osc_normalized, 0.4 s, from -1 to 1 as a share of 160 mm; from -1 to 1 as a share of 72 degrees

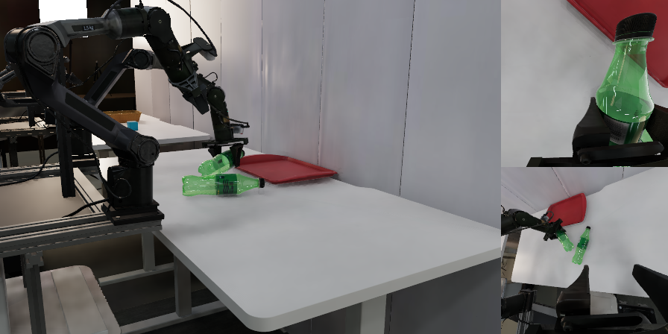R 172 -244 293, 56 28 -78, -1 -94 -34, 76. L 411 57 58, 13 -9 -99, 53 -84 14, 58. Camera -284 -1280 379, 49 84 -22, 86 -50 0

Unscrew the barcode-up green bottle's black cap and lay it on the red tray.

[0.486, 0.386, 0.039, 0.206, 0.221, -0.212, -0.52, 0.060, -0.011, 0.254, -0.033, -0.245, -0.257, 0.64]
